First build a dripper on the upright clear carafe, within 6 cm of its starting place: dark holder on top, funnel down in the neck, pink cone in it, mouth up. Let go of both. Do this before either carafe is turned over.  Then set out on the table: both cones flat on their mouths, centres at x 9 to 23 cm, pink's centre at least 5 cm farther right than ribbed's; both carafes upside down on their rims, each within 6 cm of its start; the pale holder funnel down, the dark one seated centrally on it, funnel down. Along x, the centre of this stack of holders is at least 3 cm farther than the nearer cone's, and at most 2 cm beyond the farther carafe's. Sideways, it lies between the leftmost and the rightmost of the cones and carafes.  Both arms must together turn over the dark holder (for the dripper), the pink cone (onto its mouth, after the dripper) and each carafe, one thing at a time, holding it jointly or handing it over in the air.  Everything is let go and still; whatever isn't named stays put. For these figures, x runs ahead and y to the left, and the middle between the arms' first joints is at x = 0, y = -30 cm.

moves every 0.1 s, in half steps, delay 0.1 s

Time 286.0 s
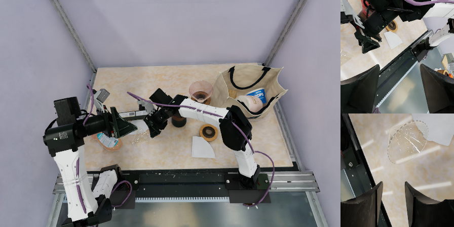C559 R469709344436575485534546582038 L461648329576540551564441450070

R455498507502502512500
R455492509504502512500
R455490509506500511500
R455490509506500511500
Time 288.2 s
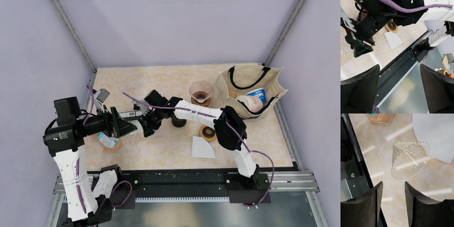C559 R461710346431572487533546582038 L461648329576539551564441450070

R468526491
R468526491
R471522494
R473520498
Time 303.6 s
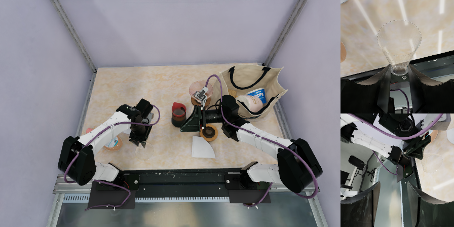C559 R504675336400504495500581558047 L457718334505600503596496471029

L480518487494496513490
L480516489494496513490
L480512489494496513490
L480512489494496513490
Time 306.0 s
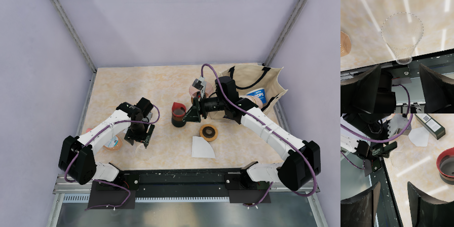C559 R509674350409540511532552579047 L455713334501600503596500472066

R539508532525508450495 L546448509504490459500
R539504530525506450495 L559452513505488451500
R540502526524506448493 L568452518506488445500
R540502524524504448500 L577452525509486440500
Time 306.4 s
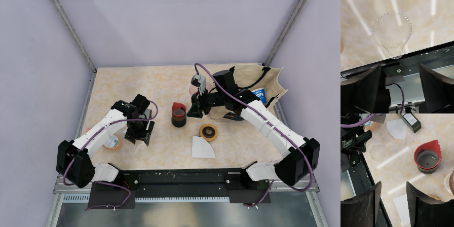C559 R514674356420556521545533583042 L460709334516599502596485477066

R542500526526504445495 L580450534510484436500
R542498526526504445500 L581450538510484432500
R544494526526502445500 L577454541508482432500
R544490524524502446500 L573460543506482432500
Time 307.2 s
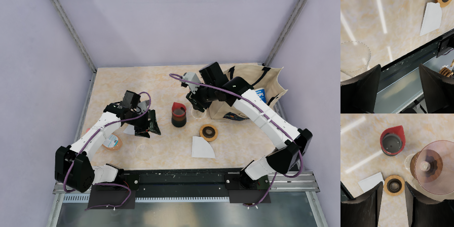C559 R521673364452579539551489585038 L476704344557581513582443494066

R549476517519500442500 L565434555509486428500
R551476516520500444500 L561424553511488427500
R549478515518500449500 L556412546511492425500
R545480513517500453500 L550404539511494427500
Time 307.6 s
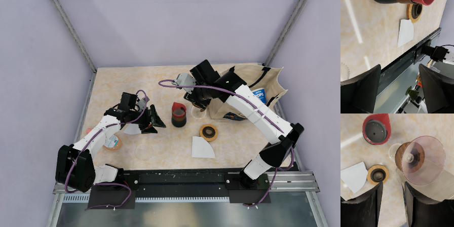C559 R525670367473584547543467584038 L484700352577560521561421503066

R536484511513500464500 L543396530511498429500
R528488510508500472500 L536394523514502433500
R521490507505502481500 L527400516516504443500
R513494506504502489500 L522406511517506451500
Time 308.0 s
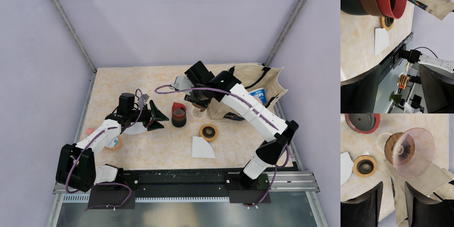C559 R528670369484585550537458583038 L489694356588541525541409506066

R507498505501500494500 L517414507516506459500
R503500504 L513424504515506463500
R500502502 L508436501514506472500
R499508504 L506446499512506476500
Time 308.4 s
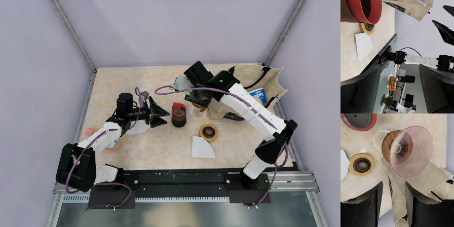C559 R529670370487585551535456583038 L491686358593524528524403504066

R497512507 L506452497511506478500
R497516507 L504458497511508480500
R497518507498500498500 L503466495510508484500
R497516507 L501472494511508490500
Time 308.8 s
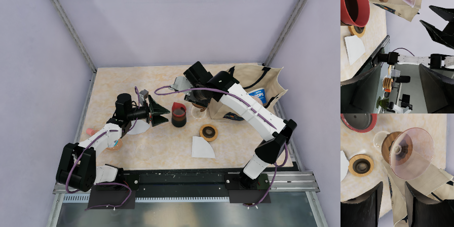C559 R528672370486585551535456583038 L492682358594517528517402504066

R499512506 L499476492509508493500
R499508504 L499478492509508495500
R500508502 L499480492509506495500
R500506500 L499482494509506495500
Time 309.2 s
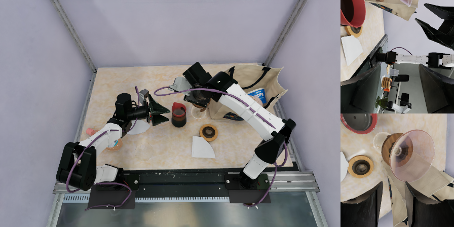C559 R528672371486585552534455583038 L492681358595515527515401502066

R500506500 L497486496508504497500
R502506500 L498490498
R502504500 L498496500
hold
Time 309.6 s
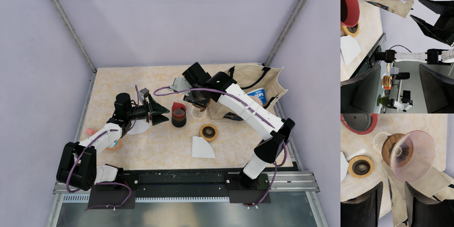C559 R528673371487585551534456583038 L492679357596513525514401499066

L500496502
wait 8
R500506502
R495514505
R490526512501500496500
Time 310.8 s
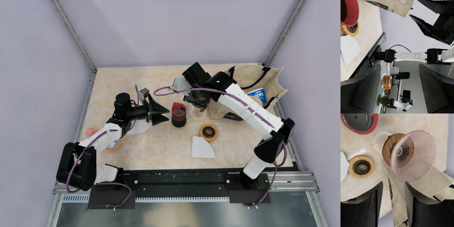C559 R528673371486585551534456583038 L492679357596513525514401499066

R485540519503500493500
R482546527503500493500
R481544531505500495500
R483534533508500499500
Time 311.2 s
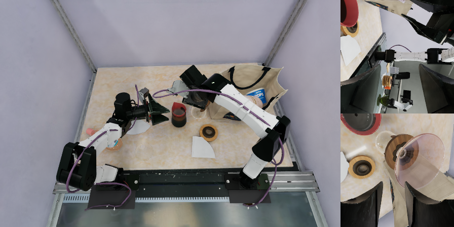C559 R527679372490587548533457584038 L492679357596513525514401499066

R487526534510500500500
R490518530510500500500
R492512528510502500500
R493506521508502501500
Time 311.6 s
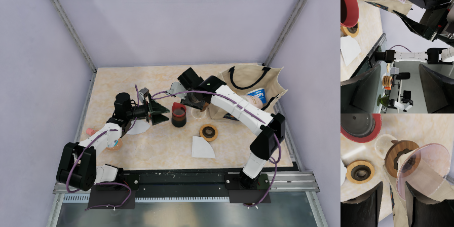C559 R526684375490587549532457584038 L492679358596513525514401499066

R495502517508500501500
R498500514506500501493
R500500512506500501493
R500500510506502501495
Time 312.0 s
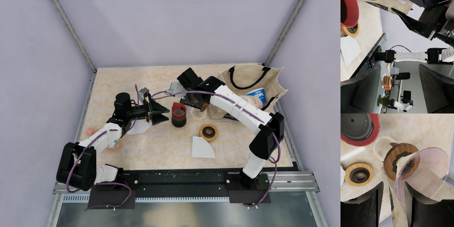C559 R525685376490586550532456584031 L492679358596513525514401499066

R497500509
R497496509
R497494507
R499494504502500500495
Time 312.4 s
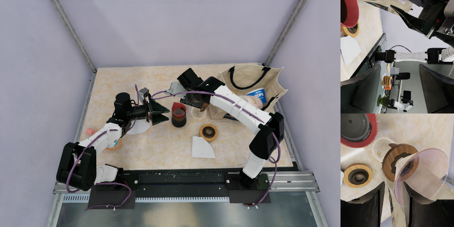C559 R525685377490585551533454583031 L492679358596513525514401499066

R500496500502500500495
hold
hold
hold
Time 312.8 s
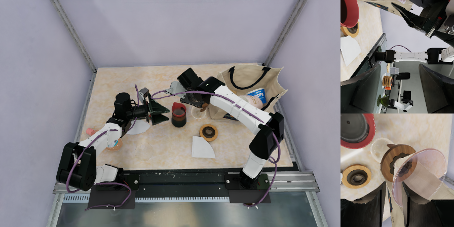C559 R525685378490585552533454582027 L492679358596513525514401499066

hold
R500498498500498500494
R500498498500500500494
hold
hold
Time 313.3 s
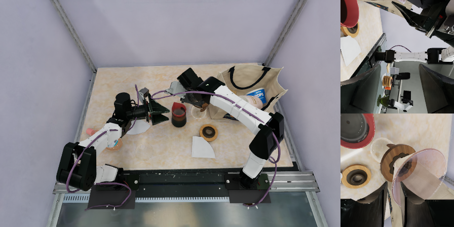C559 R525685378490585552533454582021 L492679358596513525514401499066

hold
hold
R502498500500500500495
R502498500500500500495
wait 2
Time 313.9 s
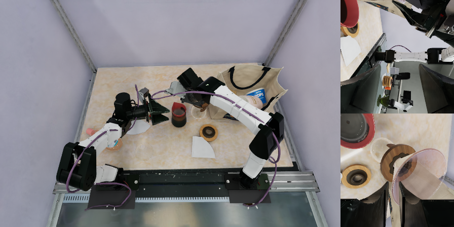C559 R525685378490585552533454582017 L492679358596513525514401499066

hold
hold
R500500500500500500483
R500500498500500500483
R500500498500500500491
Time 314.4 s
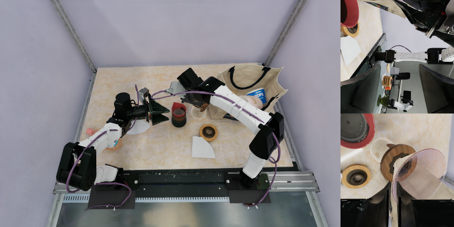C559 R525685378490585552533453582007 L492679358596513525514401499066

hold
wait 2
R500490500 L497494505493502497500
R500482500 L494488511489504496500
R500462500 L491478518483508493500
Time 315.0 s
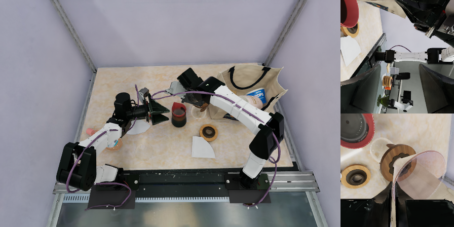C559 R525685378490585552532453582004 L492678358596513526514401499066

R500444500 L491478520476512489500
R498432500 L494488513474514492500
R496438501498502502497 L499496504475514494500
R495460495495504509497 L502498498481512495500
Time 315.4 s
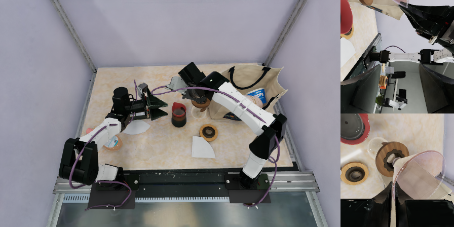C559 R525674378488583554534452581004 L491674362597510522510401504066

R493476491494508513497 L505500495485508496500
R488492486494512525497 L505504495488506498500
R483492484496514537497 L508504497490506498500
R479490483499518549497 L510504498491506497500
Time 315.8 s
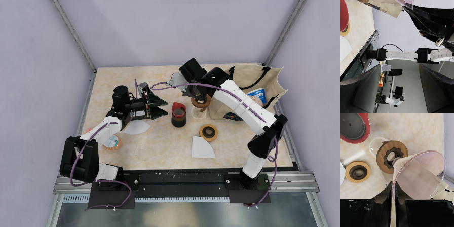C559 R525673376486584552538456581004 L491673362597510521509401506066

R479488483503520556497 L512504498494506499500
R474484488505522562497 L512502500494504499500
R467484493508524566497 L514500500496504499500
R463484496508522568497 L514502500496504499500
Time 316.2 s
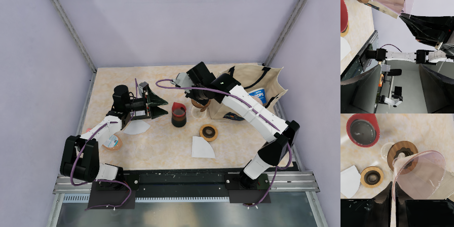C559 R525674371475581552553466578004 L491672363597510521509401506066

R461482498509520569497 L514504500496504499500
R464474500509518571497 L514504502
R464466500509514573497 L517502504
R465460499512508575497 L517502504
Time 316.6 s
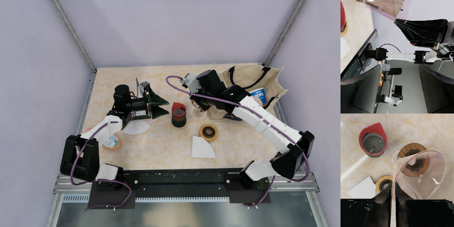C559 R524676367461573556568481571004 L493672362598509520508401506066

R467456499512504575497 L517502505
R467452497512500575497 L515504506
R467446497514498575497 L515502506496500499500
R469446493514494575497 L515502506
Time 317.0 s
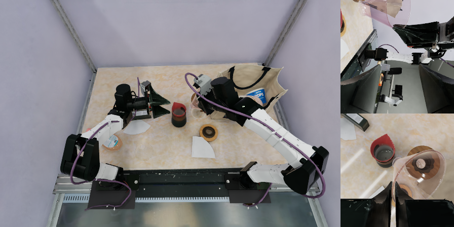C559 R524675363444556561574503567004 L494671363598509519508400506066

R470444490515492575497 L517502505
R476442488515488573497 L515504506
R479440483517484572497 L515504506498500498500
R484440478519476570497 L513504506
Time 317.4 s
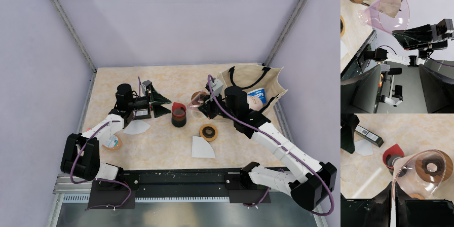C559 R524675361432539562572521566004 L495671363598509519508400505066

R488440472519472570497 L511504504
R484442478518474554497 L510506502
R484440474519472548497 L509506503
R486440474521472543497 L509506503
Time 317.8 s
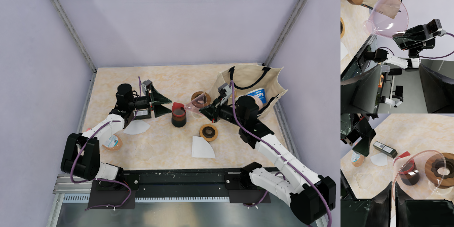C559 R525673357420516558559538571004 L496670363598508520508400504066

R494450473521474541497 L509506503
R495458479517480532497 L509506503
R494456477516480528497 L504504501
R495456479516482528497
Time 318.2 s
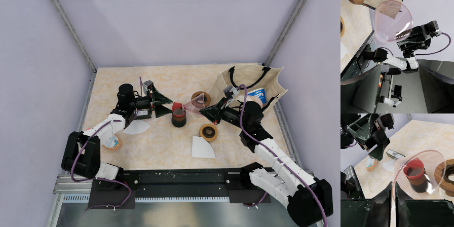C559 R525671355415504553549544575004 L497672363598509519507400506066

R501462478516482528497
R503470479514484526497
R501470480516484524497
R500470484515488516497
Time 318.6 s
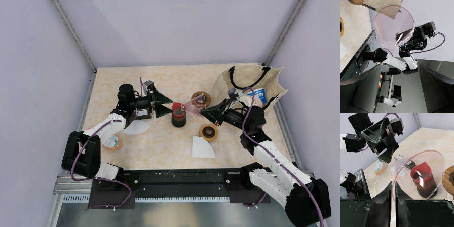C559 R526669352413491548539547579004 L497671364598508519507400506066

R498474490512490510497
R497478494509494507497
R500484498509496505497
R498488500507496503497
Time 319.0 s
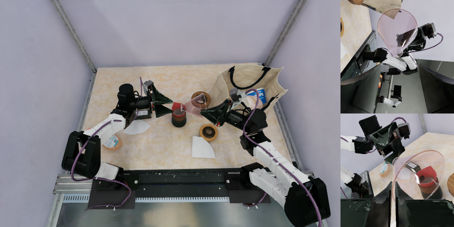C559 R526667351412487545535546582004 L497671364598508519507400506066

R498490500507496503497
R500494500
R500496500
hold
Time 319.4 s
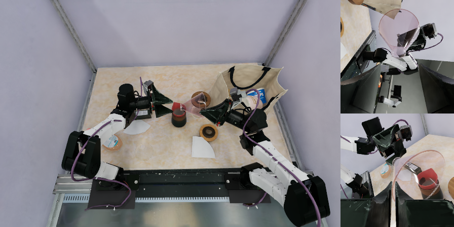C559 R525666351411485543533545583004 L497671364598508519507400506066

hold
R500506502
R500506502
R500506502
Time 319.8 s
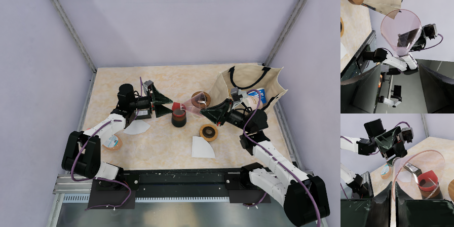C559 R525666351411484543532544584004 L497671364598508519507400506066

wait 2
L506500499
L512500498
L524500498
L536498498
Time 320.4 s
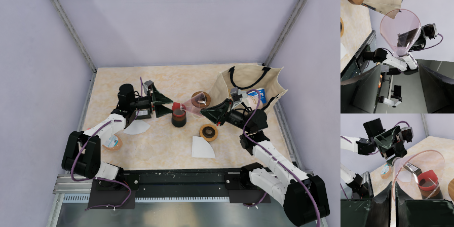C559 R525666351411484543532544584004 L498671363598508519507400506066

L529498502
L527496506
L524496509
L528496508
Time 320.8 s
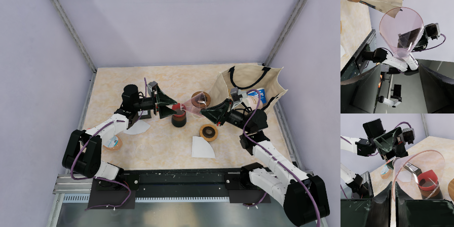C559 R525666351411484543532544584004 L502672362598509518508401507066

L521496507
L520494509
L518494509
L522492509
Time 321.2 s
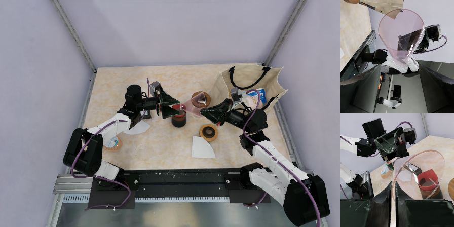C559 R525666351411484543532544584004 L505672363598509519508401507066

L519494507
L517496507
L511494506
L509494505
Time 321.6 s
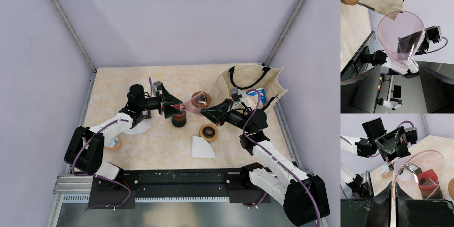C559 R525666351411484543532544583004 L507672363598509519508401507066

L505494505502500500492
L505494505502500500492
L505494503502500500494
L505498503
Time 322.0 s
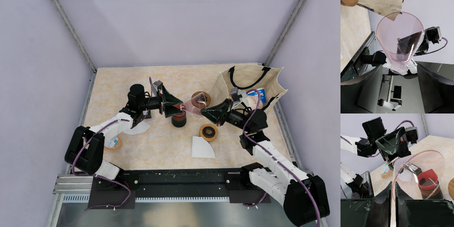C559 R525666351411484543532544583004 L507672363598509519508401506058

hold
hold
L500500500500500500492
L500498500500500500492
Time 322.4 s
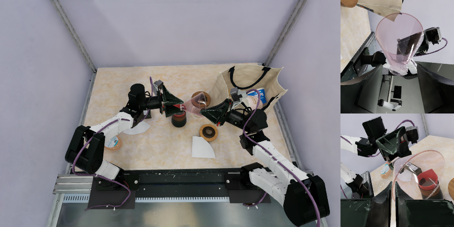C559 R525666351411484543532544583004 L508672363598509519508401506057

L500500500500500500494
hold
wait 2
L500500500500500500492
L500500500500500500492
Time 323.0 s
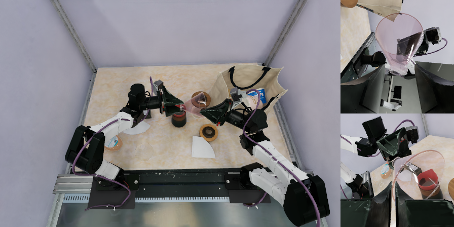C559 R525666351411484543532544583004 L508672363598509519508401506050

L500500500500500500494
hold
hold
hold
L500500500500500500460
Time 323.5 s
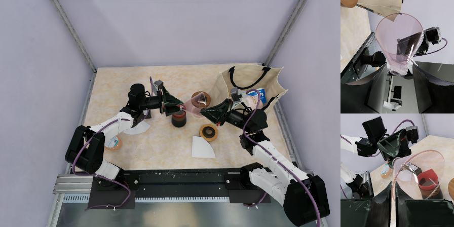C559 R525666351411484543532544583004 L508672363598509519508401506043

L500500500500500500460
L500500500500500500470
L500500500500500500470
L500498500500500500470
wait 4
R500500500500500500540
R500500498500500500540
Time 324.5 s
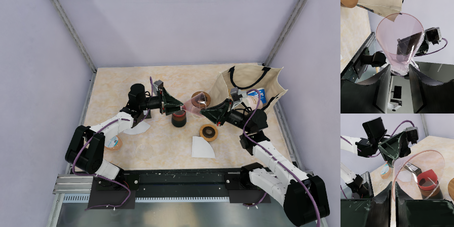C559 R526666351411484543533544583009 L508672364598509519508401507030

R502500498500500500538
R502502498500500500507
R509504495
R517508491
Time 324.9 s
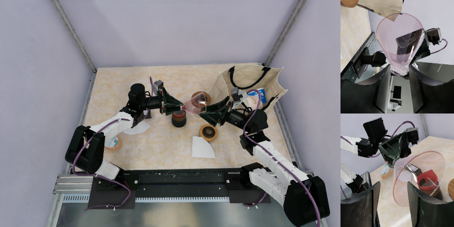C559 R526666351411484543533544584047 L508672364598510519508401507030

R534510483 L499504494501500504490
R542512473 L498508490500500510490
R547510462 L495518481500500524490
R546510457498492498500 L492524473501502534490
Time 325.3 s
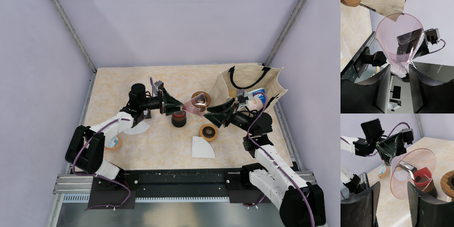C559 R533667350414484547537544582047 L508674363597514519512401510030

R533506454498490498500 L489526465502502542490
R526504458498488498500 L486536460501502546490
R511504464496486501500 L483550456496502553490
R506504473496488501500 L481560454494502555490
